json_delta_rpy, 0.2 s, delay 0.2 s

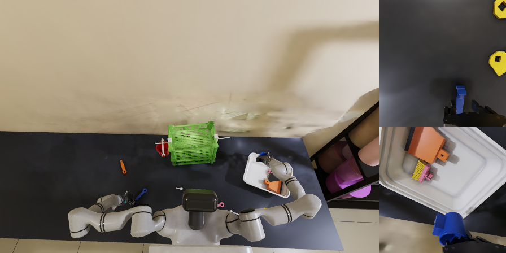R 440 -427 195, 57 3 -82, -17 98 -9, 6. L 180 405 48, 27 -19 -94, 60 80 1, 39. Camera -126 14 1422, 54 2 -84, 3 -100 -1

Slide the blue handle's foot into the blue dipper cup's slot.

{"right": {"grip": 0.00}, "left": {"position": {"x": 3.0, "y": -2.3, "z": -11.1}, "grip": 0.62}}
